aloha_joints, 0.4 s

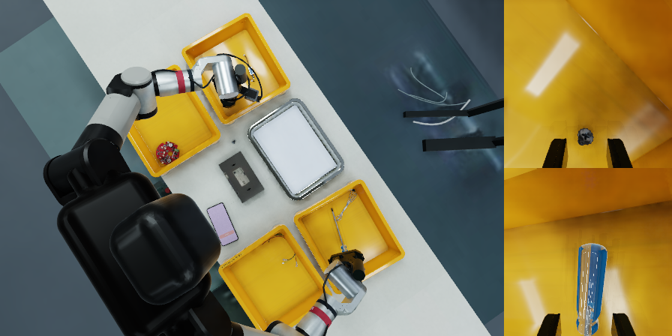R joints -44 -59 34 -63 -58 47 26, 419 -449 39, 30 -8 -95, -91 26 -31, 35. L joints -53 48 -35 -66 53 71 118, 408 311 32, 5 1 -100, -76 -65 -5, 27. Camera 287 -6 1221, 2 3 -100, 83 -56 0
[-0.921, 0.834, -0.611, -1.150, 0.920, 1.240, 2.062, 0.42, -0.761, -1.025, 0.595, -1.093, -1.019, 0.820, 0.455, 0.55]

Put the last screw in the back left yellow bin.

[-0.865, 0.924, -0.552, -1.521, 0.911, 1.459, 1.635, 0.44, -0.652, -1.220, 0.563, -1.461, -1.097, 0.866, 0.369, 0.00]
